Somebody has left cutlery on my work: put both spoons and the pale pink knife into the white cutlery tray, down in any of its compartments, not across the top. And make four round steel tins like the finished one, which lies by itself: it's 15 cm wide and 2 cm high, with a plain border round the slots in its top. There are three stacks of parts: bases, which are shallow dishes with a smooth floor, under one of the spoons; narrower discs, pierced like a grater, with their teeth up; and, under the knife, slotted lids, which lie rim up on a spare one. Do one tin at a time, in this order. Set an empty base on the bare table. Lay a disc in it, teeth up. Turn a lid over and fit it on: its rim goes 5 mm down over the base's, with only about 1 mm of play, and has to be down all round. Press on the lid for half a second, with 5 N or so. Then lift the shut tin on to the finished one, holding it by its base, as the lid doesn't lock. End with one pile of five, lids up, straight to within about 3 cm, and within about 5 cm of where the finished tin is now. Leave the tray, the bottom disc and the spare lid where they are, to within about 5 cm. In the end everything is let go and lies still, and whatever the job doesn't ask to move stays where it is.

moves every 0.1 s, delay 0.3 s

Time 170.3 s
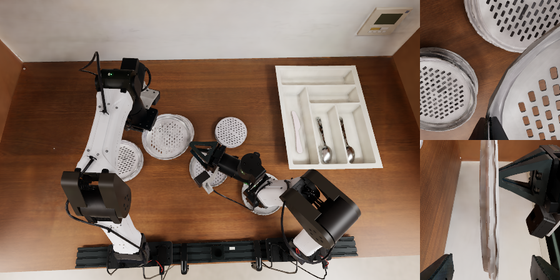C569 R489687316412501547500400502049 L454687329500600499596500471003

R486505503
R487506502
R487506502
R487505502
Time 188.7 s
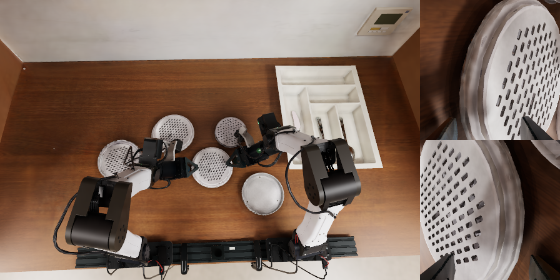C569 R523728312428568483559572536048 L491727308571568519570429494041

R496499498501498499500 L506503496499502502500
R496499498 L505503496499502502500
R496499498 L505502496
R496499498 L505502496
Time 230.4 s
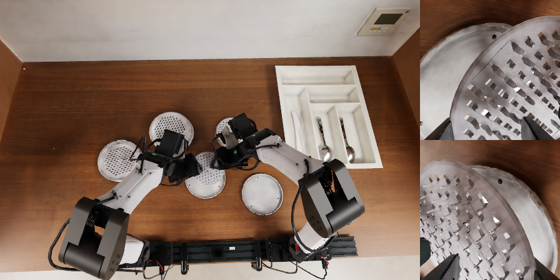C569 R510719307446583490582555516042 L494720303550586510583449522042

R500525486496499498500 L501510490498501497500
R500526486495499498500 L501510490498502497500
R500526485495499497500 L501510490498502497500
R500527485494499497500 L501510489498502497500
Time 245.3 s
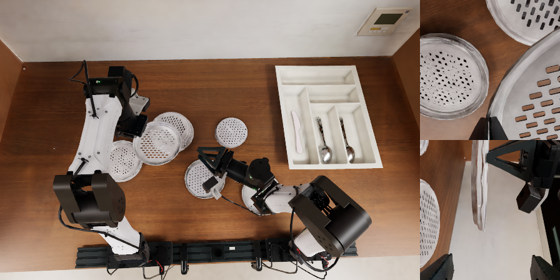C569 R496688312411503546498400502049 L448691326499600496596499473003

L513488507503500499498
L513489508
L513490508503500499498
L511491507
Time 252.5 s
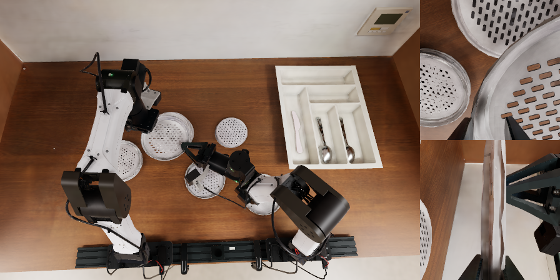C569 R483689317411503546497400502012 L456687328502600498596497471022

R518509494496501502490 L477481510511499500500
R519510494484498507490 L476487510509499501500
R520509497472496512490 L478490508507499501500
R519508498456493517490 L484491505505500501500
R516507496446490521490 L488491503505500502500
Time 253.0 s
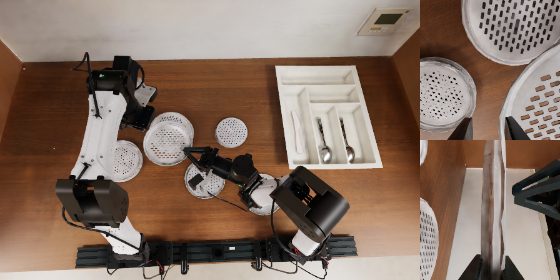C569 R486691313410503544499400506012 L452683331505600506596497471022

R515506493436489522490 L490492503504500502500
R515507491429488521490 L490493502504499502500
R515506490426489517490 L492496499503497502500
R515503490426490515490 L494500495503496502500
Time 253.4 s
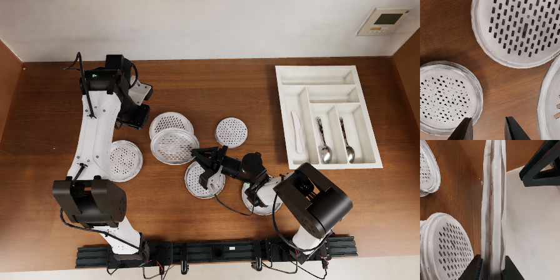C569 R491694313407505535514415550012 L451683332506600508595497470022

R515496490427492512490 L502512483500492501500
R515490491427494510490 L509526472496488501500
R513485494430496507490 L513533467494485501500
R511482497434498505490 L516535466494484501500
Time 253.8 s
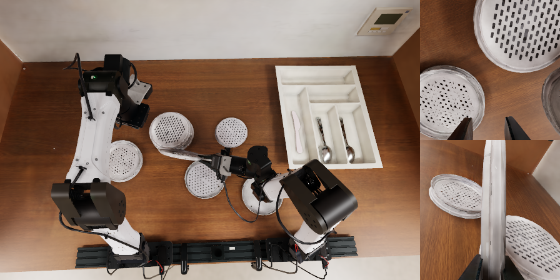C569 R496702309403517520516479596012 L451683331506599512596498471022

R512482498434501500490 L514534466494482502478
R514483498433503495490 L513533466495482502478
R513480501439506492490 L514535465495481503500
R512478504446508490490 L514536464495480503500
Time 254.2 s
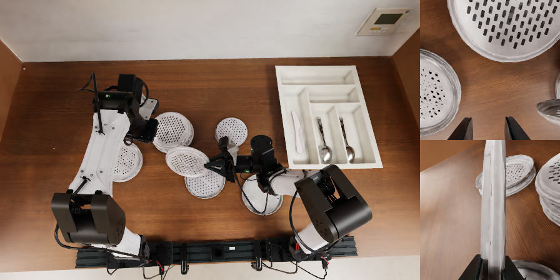C569 R501706305404528501518557580012 L458693321507600507598495482005

R510482507460507489490 L513536464494480504500
R509487509472505488490 L511535465495480505500
R506498511487503493490 L510534467495481505500
R504507512498501496490 L509533468496481505500
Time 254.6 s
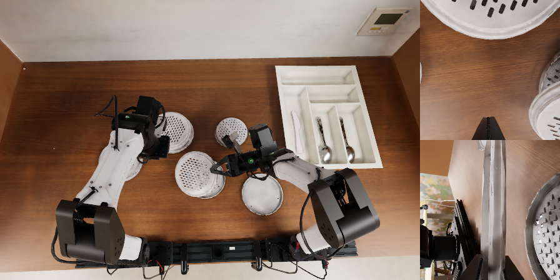C569 R506705300410540482537591518012 L466704311507600503600493496000

R504509511503501499490 L507531470496481506500
R503506511505501500490 L506529471497482506500
R502501511506501501490 L501522479498485506500
R503500509504501501490 L497516484499488506500
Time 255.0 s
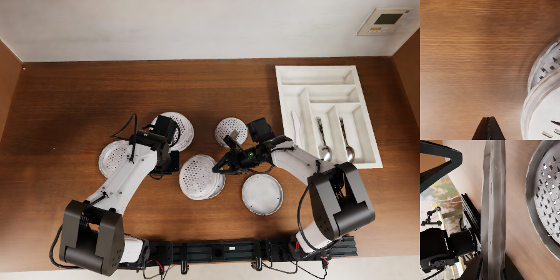C569 R508707300413544476544590503012 L472714301505600499599495509000

R503499507503501500490 L493509492500491505500
R503499507503501500490 L492507494500494505500
R503498507504501500490 L491505496500496505500
R503498507504501501490 L491505496500497505500
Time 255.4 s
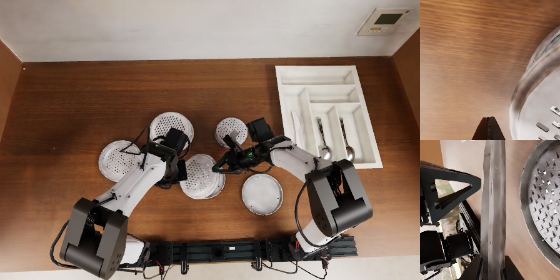C569 R507708301413544477544590504012 L475719296504600497598497519000

R502498506503500501490 L491505496500498505500
R501498504 L491505496500498505500
R500498503 L493504497500498504500
R500498502 L495502498
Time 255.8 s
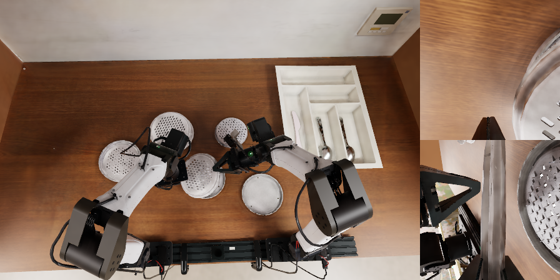C569 R508708302413544478544590506012 L475719296503600497598498521000

R500498502 L497501499
hold
hold
hold
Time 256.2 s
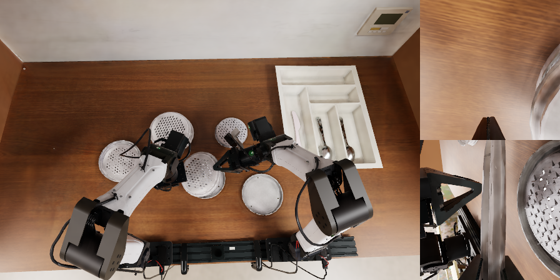C569 R508707303413544479544590507012 L473720295499600497597501523000

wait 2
R500502499 L502503500
R500505499 L503507500
R500511497 L505514500
R500516495 L506521499
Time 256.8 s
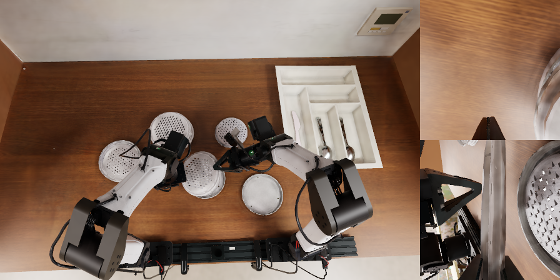C569 R508707303413544479544590507012 L473720295499600498597501523000

R501519492 L506524498
R502521489496500499490 L505524496496500501500
R502517489496500499490 L506521496496500501500
R502513490497500499490 L506518497496500501500
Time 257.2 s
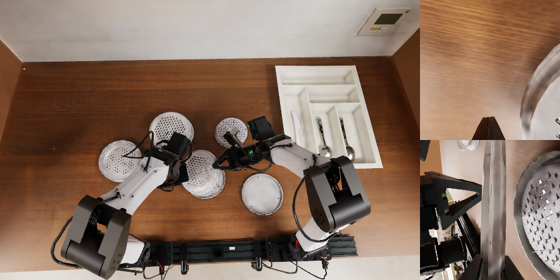C569 R508710305412544480543590510012 L475725297501600501597499523000

R502509490497500499490 L505515496496500501500
R502507491497500499490 L504513496497499501500
R502507491497500499540 L502510496497499501500
R502507491497500499540 L500508496496499501500
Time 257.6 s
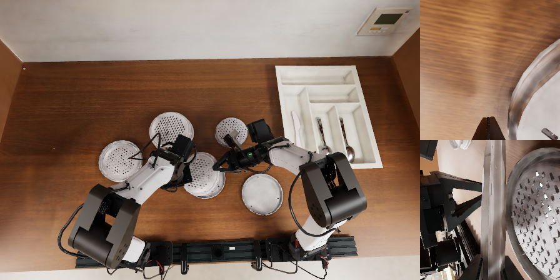C569 R508713304412544480543590510012 L478729297501600501598499522000

R501508491497500499540 L500507496496500501500
R501508493497500499540 L500506497497500501500
R500506495497500499535 L500506497497500501500
R500506496498500500515 L500506497497500501500
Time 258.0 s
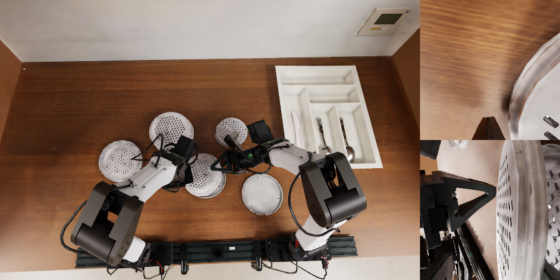C569 R508714303413544480543590509058 L478730297500600501597500523000

R500505496 L500505497
R500506496 L501502499
R500505496
R500504496
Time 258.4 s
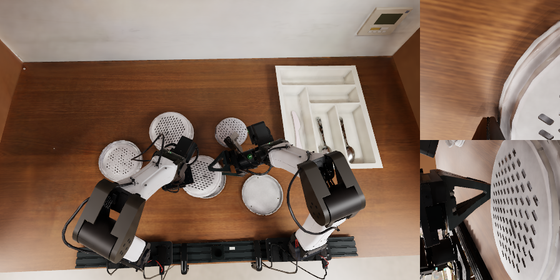C569 R508716303413544480543590509092 L478731296499600498597501523000

R503502496
R505501497
R511501499
R516500501
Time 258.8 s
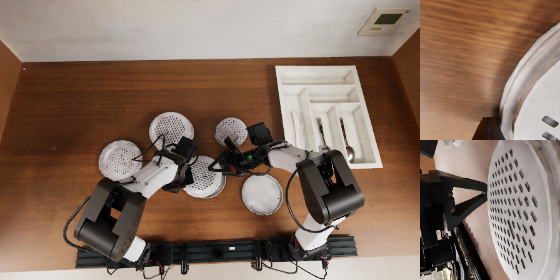C569 R508716303413544479543590509092 L478732296499600498597501523000

R520501504505498498460 L503499502
R521501508511495497460 L505499502
R523505511518492493475 L509499504
R526511512523490489493 L512498505
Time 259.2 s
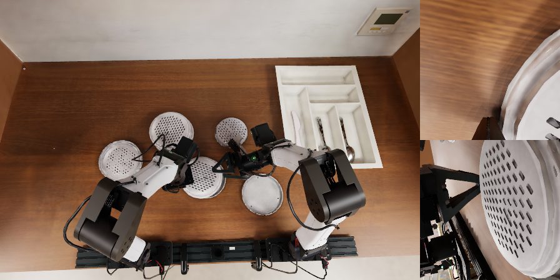C569 R514717301413544477545589502071 L478732296499600498597501523000

R527514510524488487500 L514498506
R528515509524488486500 L514498505
R523511510522489488500 L510499504
R519507509518491489500 L507499503
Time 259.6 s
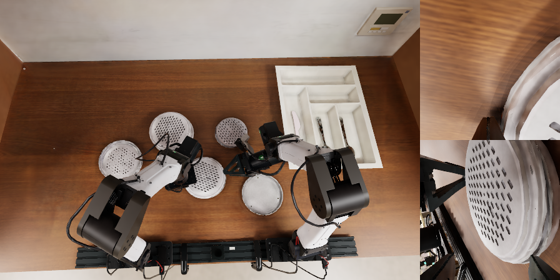C569 R521719302418553478551585516047 L481732297499600498598501522000

R512502507513494493500 L503499502
R507498508510496495500 L502498502
R504495507508498497500 L500497501
R503494507506499498500 L498495501
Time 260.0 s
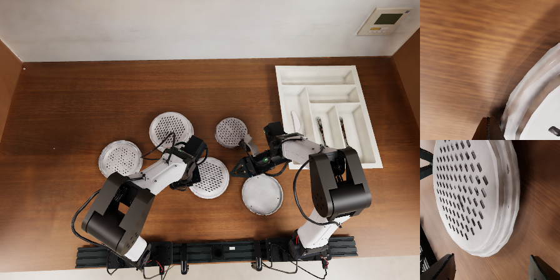C569 R527724302426564479556576532047 L484732298499600498597501522000

R502493506505499498500 L496490501
R502493506505499498500 L494484501
R501494506505500499500 L499476504
R501496505503500499500 L505468509504500497500
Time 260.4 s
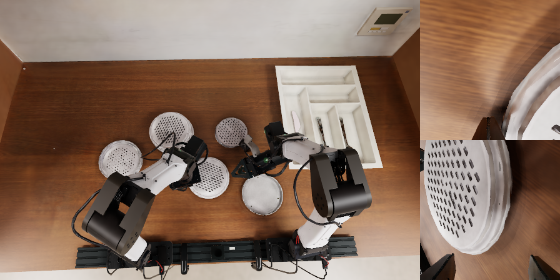C569 R527724303427565480557574535047 L483732296498600496597503522000

R501498502 L517471514505500497500
L527478514505500497500
L535487513504500497500
L534495510
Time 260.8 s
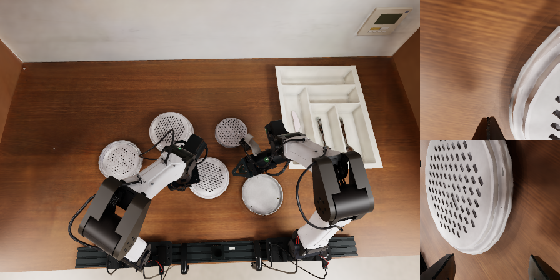C569 R528723304428567482558572538047 L483726297497600495597504522000

L526500506
L521503505
L518504505
L515504505
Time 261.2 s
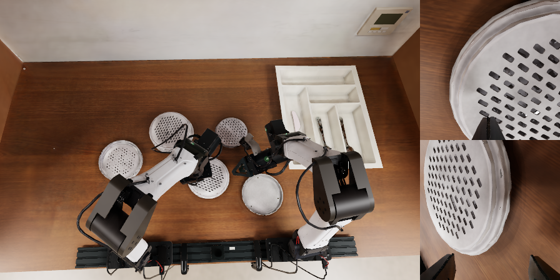C569 R528723304428567482558572538047 L495723300500600499598501520000

L510502504
L506503504
L504505503
L503508503
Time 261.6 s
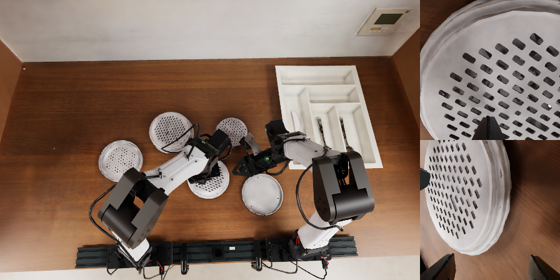C569 R528723304428567482558572538047 L500725301499600498598501522000

L502506502
L500507500
L500509499
L499509498
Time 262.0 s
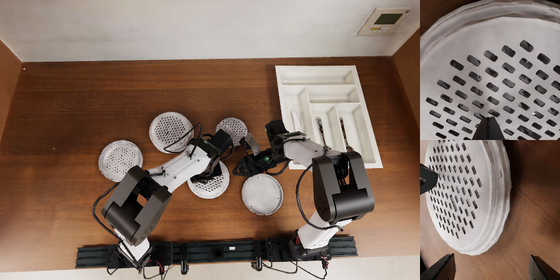C569 R528723304428567482558572538047 L501726302500600498597501522000

L497509496
L496507496
L496507495
L496506495
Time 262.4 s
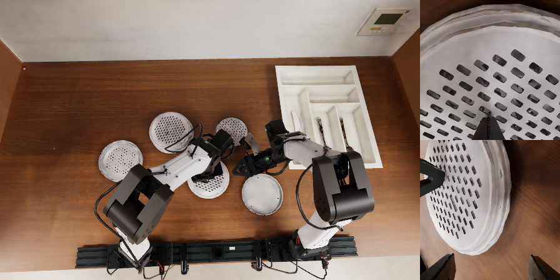C569 R528723304428567482558572538047 L501727303501600499597500522000

L496506495
L496506495
L496506495
L496506495
L496506495
L496506495
L496506495
L496506495
L496506495
L496506495
L496506495
L496506495
L497503496
L497501497
L498493497
L499485498
L496475499499500492500
L496465505501500482500
L489457504505503469540
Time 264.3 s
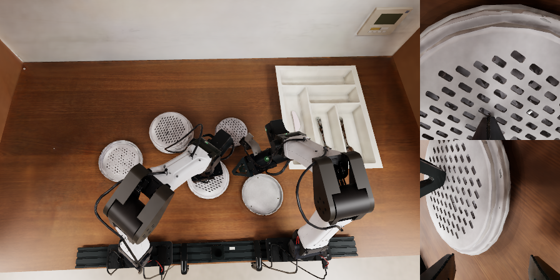C569 R528723304428567482558572538047 L500727301498600497597502522000

L481457501508506460540
R498501501 L479465495515511456524
R496501501500501501500 L481472492521514454500
R491502502500502501500 L487485489522516462500
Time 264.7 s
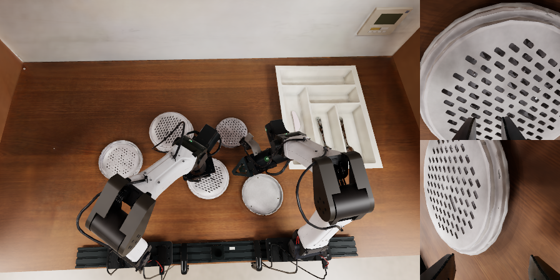C569 R528723304428567482558572538047 L495718302522597501594478526039

R487504501499503500500 L492495489522516469500
R485506498498504500500 L500506490518514478500
R483508494496504499500 L502513492513511485500
R486511490494504499500 L504515494508508491500
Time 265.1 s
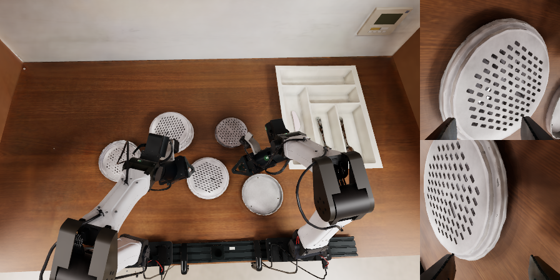C569 R527723307427567486558572539047 L487716302559579518578439512042

R490513488494504499500 L502520495504506495500
R495514487494502498500 L501517496503504497500
R497514486493501498500 L500514498502503498500
R498513487495500498500 L499508499502502498500
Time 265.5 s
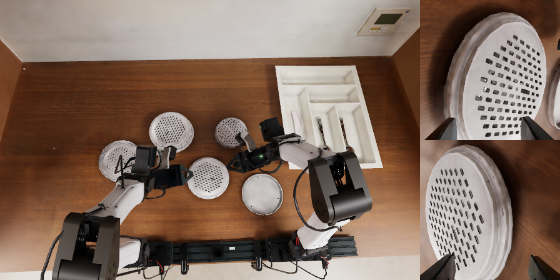C569 R522724309426566490559571538047 L487723300569570521571430500042

R498513487495499498500 L499504500502502498500
R499513486495499498500 L499500501502501498500
R499512486495499498500 L499498501503501499500
R499512486495499498500 L499497501503501499500
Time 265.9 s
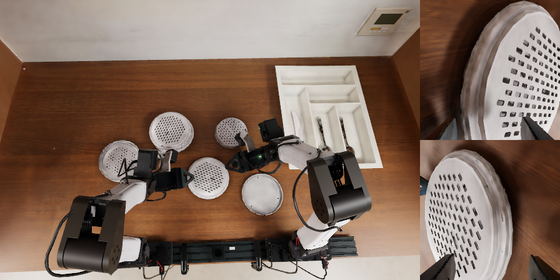C569 R522724309426566491560572536047 L487728300569569520571429499042

R499513486495499498500 L499497501
R499511489496499498500 L499496502503501499500
R500508494497500498500 L499496502503501499500
R500504497 L499496502
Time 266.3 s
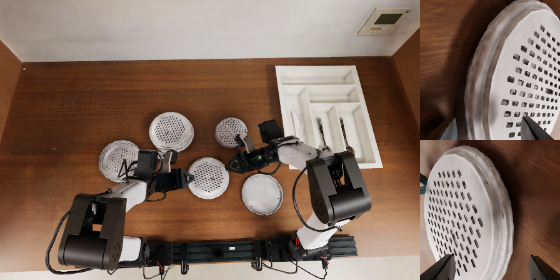C569 R522725307426566489560572535047 L487728299570569520571429499042

R501503499 L500496501
R501502500 L500497501
L500497501
L500497502
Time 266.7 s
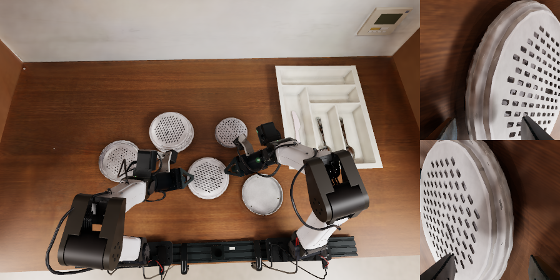C569 R522727306427567487560573533047 L487728299570569520570429498042

L500498502
hold
hold
hold
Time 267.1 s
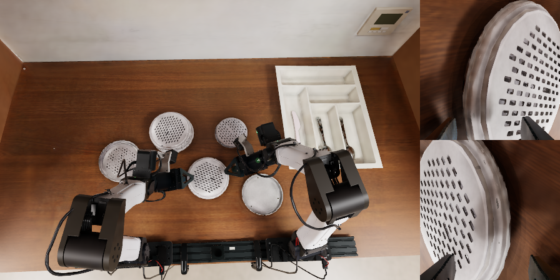C569 R522727306427567487561572533047 L487727300570568521570429497042

R498500499500499500500 L501500499
R496501497501498500500 L503500498500501500500
R493501494501496499500 L505501495499502500500
R492501493501495499500 L507502493498503501500
R492501493501496499500 L507502493498504501500
R496501496501497499500 L506502494498503501500
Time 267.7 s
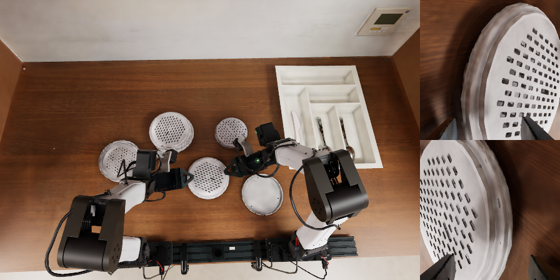C569 R521727305428568486561572534047 L487727300570568522570429496042

R496501496 L506502494498503501500
R495501496501497499500 L507502493498503501500
R494500494500497499500 L507502493498503501500
R495500495500497499500 L506502493498503501500
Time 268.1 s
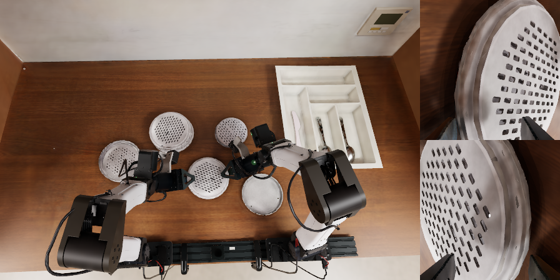C569 R519728303429568484560571537047 L488727299571568519570429495042

R495499495 L506502493498503501500
R495498496 L506502494498503500500
R496498496 L505501495498502500500
R496498496 L505501495
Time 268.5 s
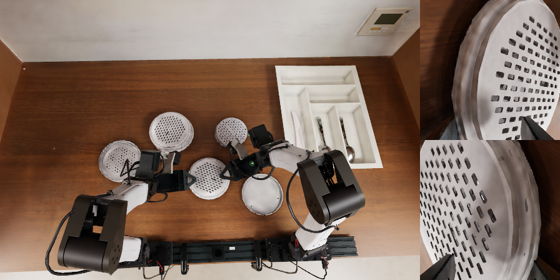C569 R518728302430570483560570538047 L489727298571568518570429494042

R496498496 L505501495
R496498496 L505501495
R496498497 L504500496
R497498498 L503499497
R497498498 L503499498
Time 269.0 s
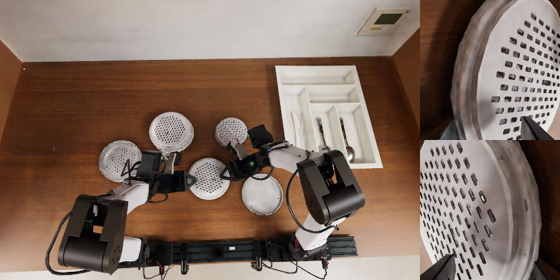C569 R518728302431570482560570539047 L490728297570569517571430494042

R497498498 L503499499
R497498498 L503499499
R496497498500498502500 L504497499500501498500
R495495498500498503500 L505496499500502497500
R492491499500498505500 L506494500500502496500
R489487500501497508500 L507493502501502496500
R488480499501497511500 L507488504503503494500
R486473499501497514500 L508483505504504492500
R485467503502498515500 L508479505505504491500
R484462506503498516500 L508476506506505491500
R483458509503498517500 L508475508507505491500
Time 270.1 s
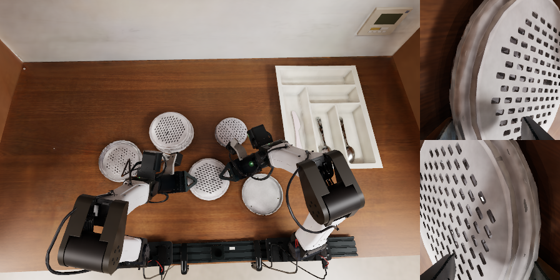C569 R517728302431570482560570539047 L490728296570570516571430494042

R483457510504498517500 L508476509507505492500
R483455511504498517500 L508472510507505492500
R484451510504498517500 L508468510507504492500
R484452510504498517500 L508468511508504492500
